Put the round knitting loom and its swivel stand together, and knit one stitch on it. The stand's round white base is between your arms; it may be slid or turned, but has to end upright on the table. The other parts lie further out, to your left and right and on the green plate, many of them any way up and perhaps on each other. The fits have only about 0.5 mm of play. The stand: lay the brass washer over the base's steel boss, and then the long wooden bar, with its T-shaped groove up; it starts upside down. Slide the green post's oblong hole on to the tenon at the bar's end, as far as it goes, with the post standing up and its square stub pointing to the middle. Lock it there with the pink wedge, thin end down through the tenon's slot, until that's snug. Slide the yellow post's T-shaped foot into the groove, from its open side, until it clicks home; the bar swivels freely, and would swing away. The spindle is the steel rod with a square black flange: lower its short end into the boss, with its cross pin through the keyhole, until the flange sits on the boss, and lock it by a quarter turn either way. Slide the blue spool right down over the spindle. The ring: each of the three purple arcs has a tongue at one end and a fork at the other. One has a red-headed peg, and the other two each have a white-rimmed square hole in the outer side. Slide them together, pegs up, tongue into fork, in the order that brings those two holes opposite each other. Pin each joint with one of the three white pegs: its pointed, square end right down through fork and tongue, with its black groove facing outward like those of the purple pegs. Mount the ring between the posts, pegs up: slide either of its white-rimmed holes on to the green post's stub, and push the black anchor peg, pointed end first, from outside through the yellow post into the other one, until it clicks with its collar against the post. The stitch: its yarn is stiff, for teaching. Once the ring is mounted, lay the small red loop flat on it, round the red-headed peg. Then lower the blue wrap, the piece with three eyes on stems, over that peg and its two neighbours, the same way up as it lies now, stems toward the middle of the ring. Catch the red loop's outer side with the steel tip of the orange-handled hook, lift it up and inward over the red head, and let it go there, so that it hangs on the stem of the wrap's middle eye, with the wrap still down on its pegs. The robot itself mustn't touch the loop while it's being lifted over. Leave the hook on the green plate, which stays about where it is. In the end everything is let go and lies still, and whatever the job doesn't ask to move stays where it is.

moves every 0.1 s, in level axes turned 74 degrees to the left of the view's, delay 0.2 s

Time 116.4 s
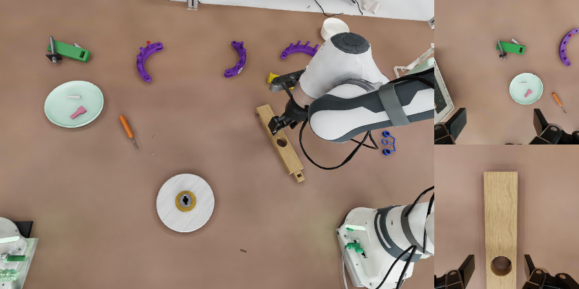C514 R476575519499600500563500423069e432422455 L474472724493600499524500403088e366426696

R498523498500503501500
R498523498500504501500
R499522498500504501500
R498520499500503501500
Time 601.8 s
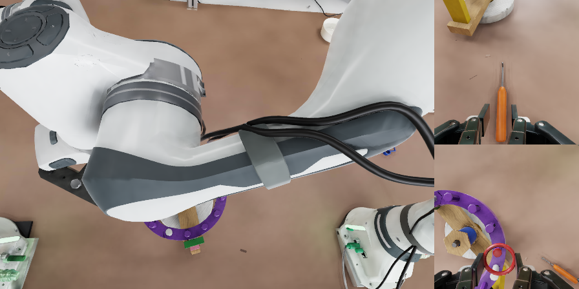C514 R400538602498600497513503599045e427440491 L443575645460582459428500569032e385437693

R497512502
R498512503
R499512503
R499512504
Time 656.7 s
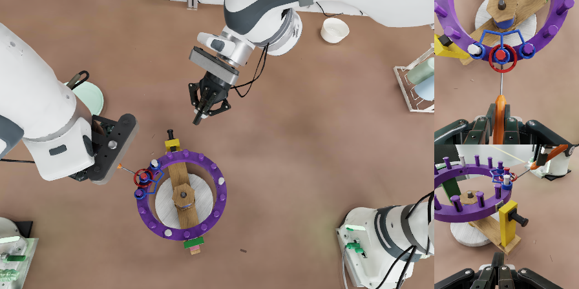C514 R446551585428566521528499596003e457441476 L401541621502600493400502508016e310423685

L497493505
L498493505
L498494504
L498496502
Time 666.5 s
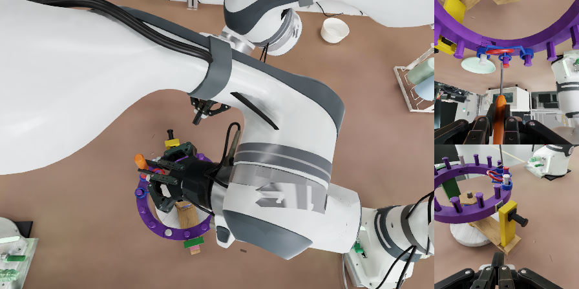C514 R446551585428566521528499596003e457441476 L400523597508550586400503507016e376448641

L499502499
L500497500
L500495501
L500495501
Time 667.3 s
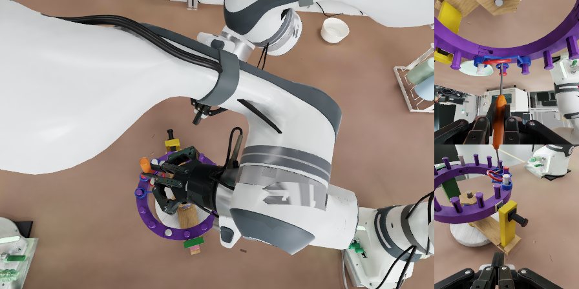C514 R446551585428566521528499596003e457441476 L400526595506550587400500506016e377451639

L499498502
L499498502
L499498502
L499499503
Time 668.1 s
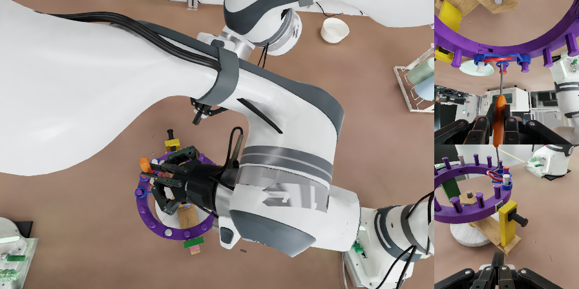C514 R446551585428566521528499596003e457441476 L400525595506550587400500507016e376450639

hold
hold
hold
hold
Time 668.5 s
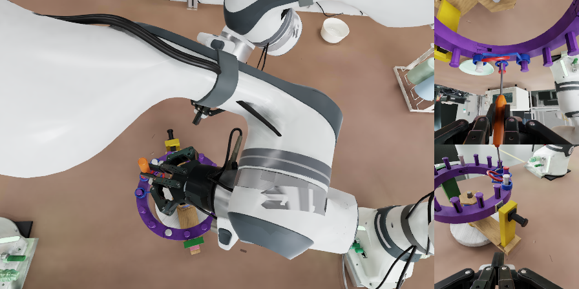C514 R446551585428566521528499596003e457441476 L399526596507549587400500508016e376450639

L502501499
L503502497499501501490
L504502495
L505502494
L506502493
L507502492
L507502490
L508502489
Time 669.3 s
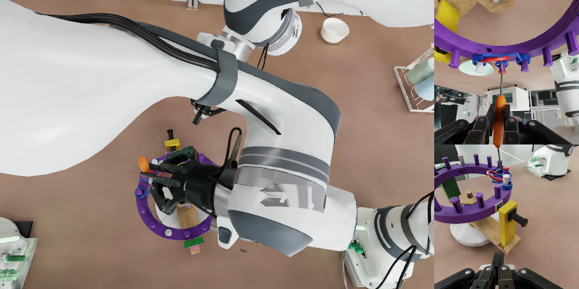C514 R446551585428566521528499596003e457441476 L400526596506549587400499508016e376450639

L507503489
L506503489
L505504489
L504504490
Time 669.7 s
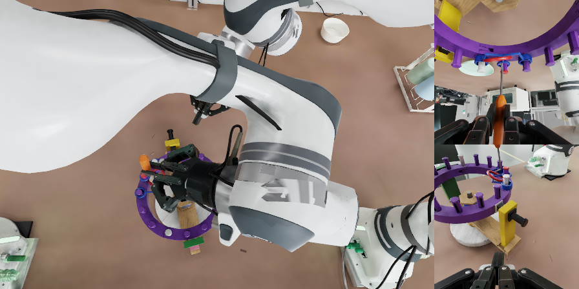C514 R446551585428566521528499596003e457441476 L400526596506550587400499507016e376450639

L504504490
L504504490
L504504491
L504504493
L504504496
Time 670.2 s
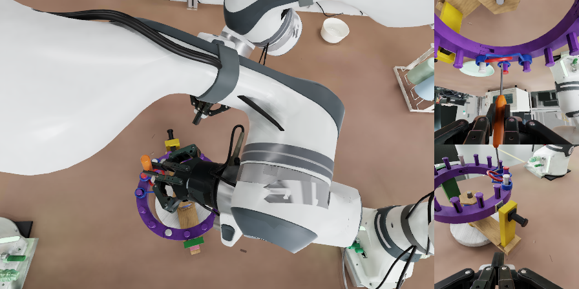C514 R446551585428566521528499596003e457441476 L400525595506550586400499508016e376450639

L503503498
hold
L500498502
L499496502
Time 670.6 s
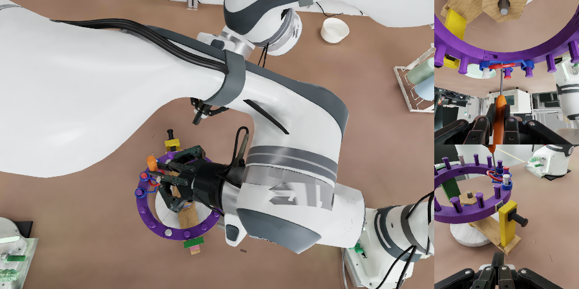C514 R446551585428566521528499596003e457441476 L402527593507551586400499508016e377452637

L499495502
L499496501
L499497501
L500498501
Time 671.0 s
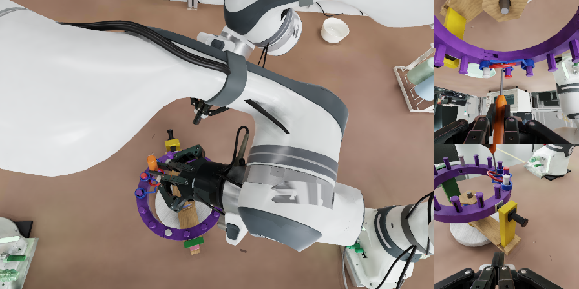C514 R446551585428566521528499596003e457441476 L402527593506550586400499508016e377453637

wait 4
L499499501499499499490
hold
L499499500
L499500499
L499501498
L498502497
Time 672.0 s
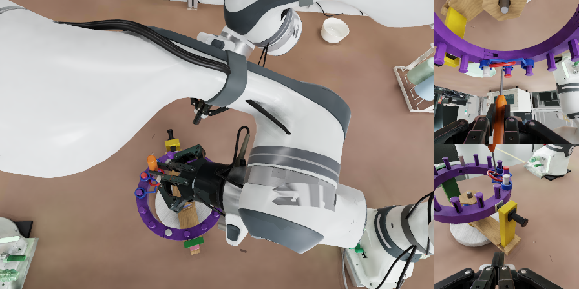C514 R446551585428566521528499596003e457441476 L402526593507550586400499508016e377452637

L498503496
L498503495
L498504494
L498504493
L498505492
L498506492
L498506492
L499507492
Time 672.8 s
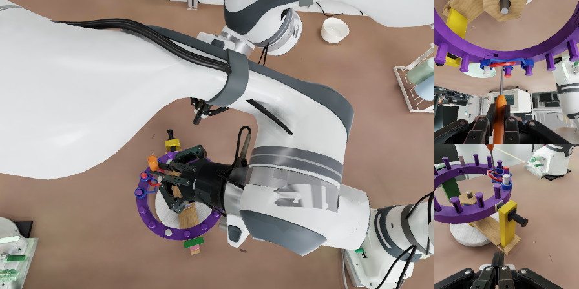C514 R446551585428566521528499596003e457441476 L401526592507551586400500508016e376452637

L499508492
L499509492
L500509492
L500509493
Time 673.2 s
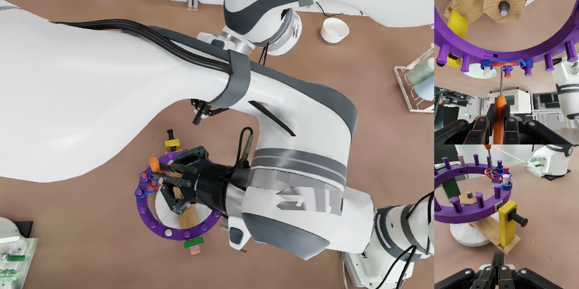C514 R446551585428566521528499596003e457441476 L401526591507551586400500509016e376452637

L500509494
L500508495
L500508496
L500507496
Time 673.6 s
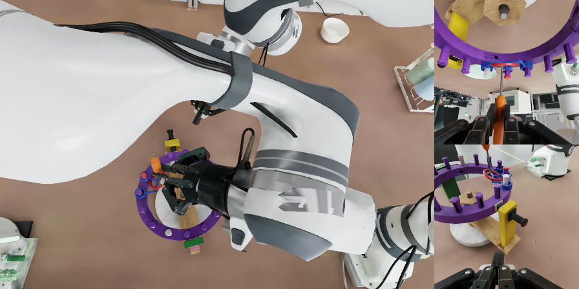C514 R446551585428566521528499596003e457441476 L401526590507551585400500509016e376453636

L500505497
L499503498
hold
hold
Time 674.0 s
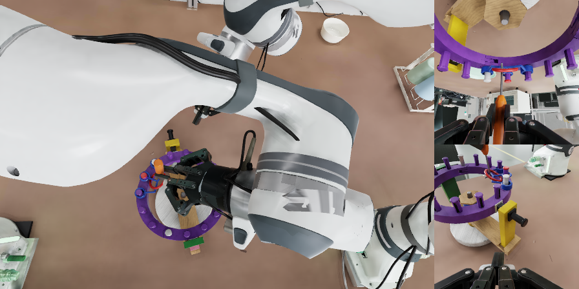C514 R446551585428566521528499596003e457441476 L401528589507550586400499508016e376455634

L500498501
L500498501
L500498501
L499498502
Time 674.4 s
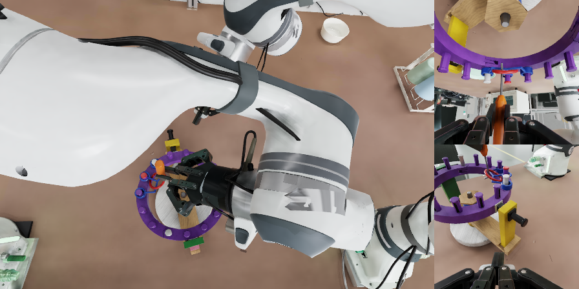C514 R446551585428566521528499596003e457441476 L401528589506550586400500507016e376455634

L499498502
L499498502
L499498502
L499498502
L500498504495500500490
L500498506490500500490
L500499509485500500490
L498499513482500501490
L496499517481499502490
L495500519481499502490
L494501520482500502490
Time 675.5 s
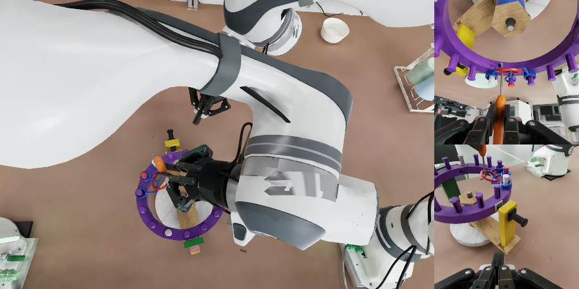C514 R446551585428566521528499596003e457441476 L403528589507561579400501508016e376449641

L494503519482500503490
L494503519482501503490
L495503519481502503490
L496502520480502503490
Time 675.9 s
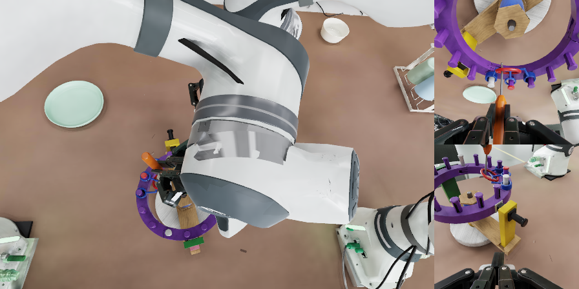C514 R446551585428566521528499596003e457441476 L402527592506574567400502506016e372437654

L497501520480502503490
L498499520481501501490
L499499520483501500490
L499498518484501499490
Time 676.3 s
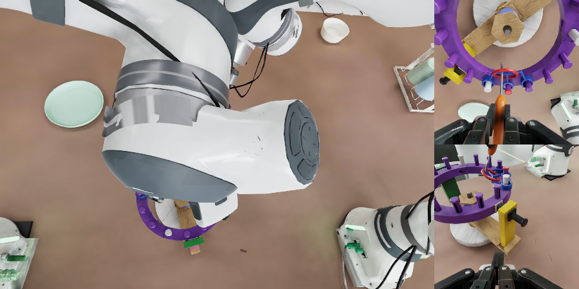C514 R446551585428566521528499596003e457441476 L402528595502586551400499506016e362428665

L499499516485502499490
L499498514485502499490
L501498513486501499490
L502497512487501499490
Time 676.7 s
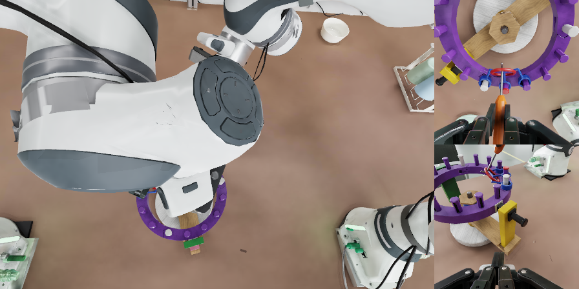C514 R446551585428566521528499596003e457441476 L401529599501593537400499507016e345422670

L502496510487500499490
L502496507488501499490
L501495506488501499490
L500495504489501499490
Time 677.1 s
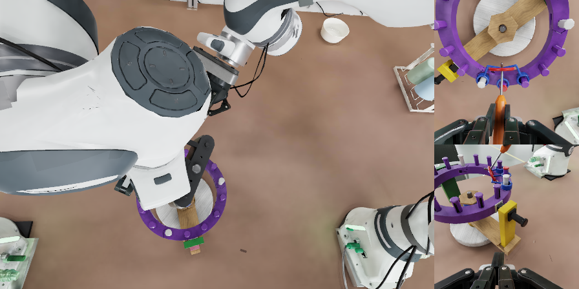C514 R446551585428566521528499596003e457441476 L400529602501596528400499507016e331421673

L499494503490501499490
L499493502491501499490
L499493501491501499490
L500493500492501499490
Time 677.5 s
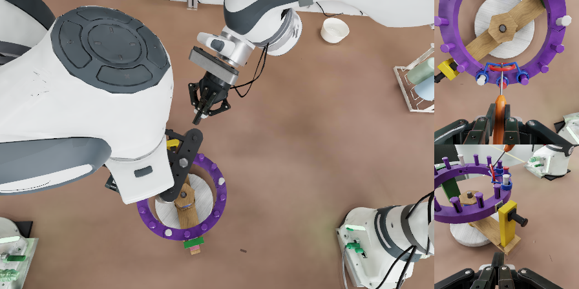C514 R446551585428566521528499596003e457441476 L400529604501598521400499506016e325421674

L500494499494501499490
L501495498495501499490
L501496496495501500490
L501496496495501500490
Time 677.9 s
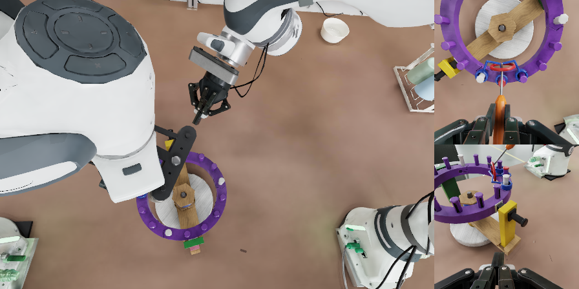C514 R446551585428566521528499596003e457441476 L400528605501598518400500506016e321421676

L501496496495501500490
L501496498496501500490
L501497500
hold
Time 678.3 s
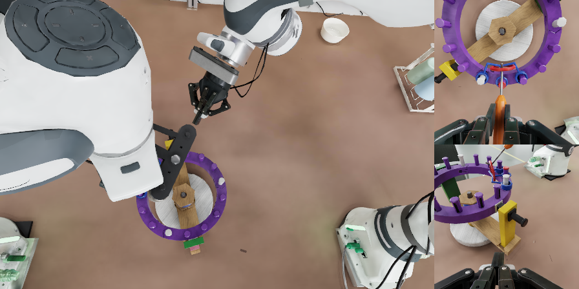C514 R446551585428566521528499596003e457441476 L400528604501599516400500507016e321421676

hold
hold
hold
hold
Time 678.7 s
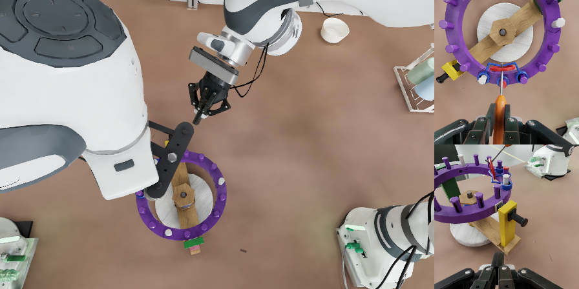C514 R446551585428566521528499596003e457441476 L400527604501599514400500508016e319422676

hold
L500500498504500500490
L500499497509500499490
L500498496514500499490
L502496495518499499490
L505496491520498499490
L508497488520498500490
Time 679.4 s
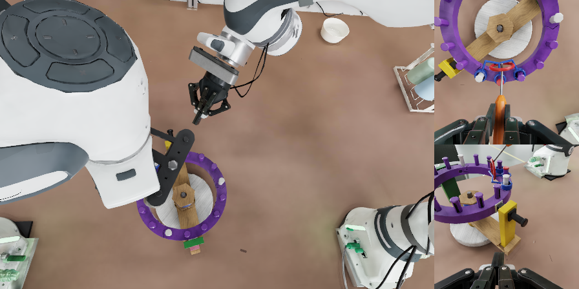C514 R446551585428566521528499596003e457441476 L398527605503598520400502509016e319422676

L509498486520497501490
L510499484521497501490
L510499482522496501490
L510500479522496501490
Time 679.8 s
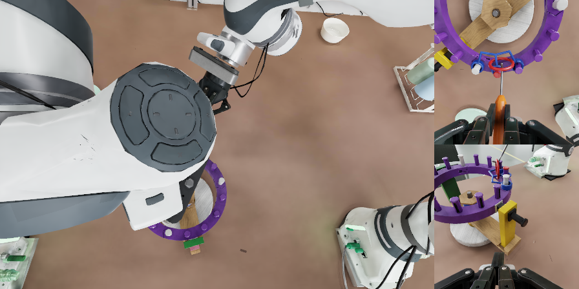C514 R446551585428566521528499596003e457441476 L397526606507592538401503510016e327421672

L510502476521496501490
L510505475520496501490
L511506477519496500490
L512506479518496498490
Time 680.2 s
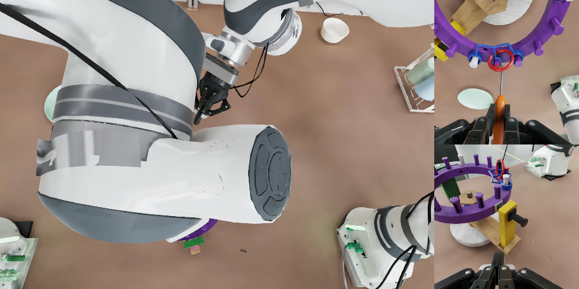C514 R446551585428566521528499596003e457441476 L397524604507579561401501510016e354425666

L512505481517497497490
L512503483516497496490
L512502484515497496490
L512502485515497495490
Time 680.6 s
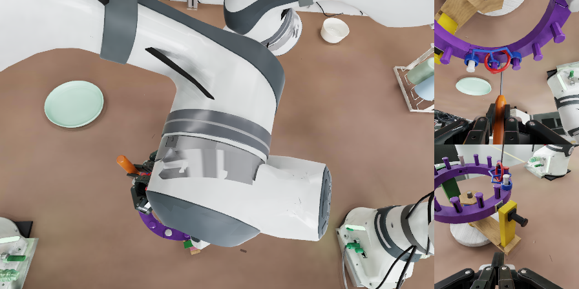C514 R446551585428566521528499596003e457441476 L396525601505567574400497509016e370435655

L512504485514498495490
L512505486513498495490
L512506488509498495490
L512506490506497495490
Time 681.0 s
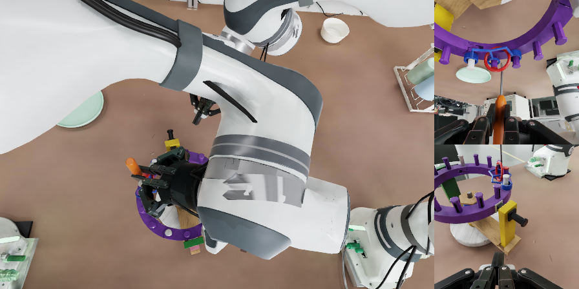C514 R446551585428566521528499596003e457441476 L396524599506556583400497509016e374442646

L512504493504497495490
L513503495503497495490
L512502495502498495490
L512503495502498495490
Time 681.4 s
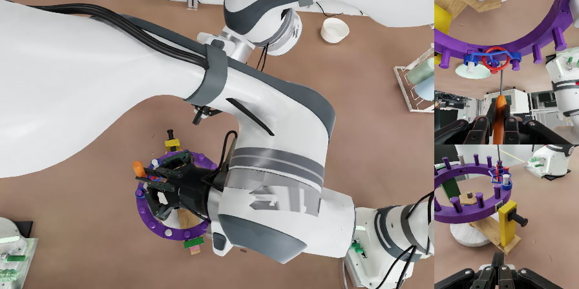C514 R446551585428566521528499596003e457441476 L396525597505552586400496509016e375447642

L508504495502499496490
L504505496
L501505497
L500502499
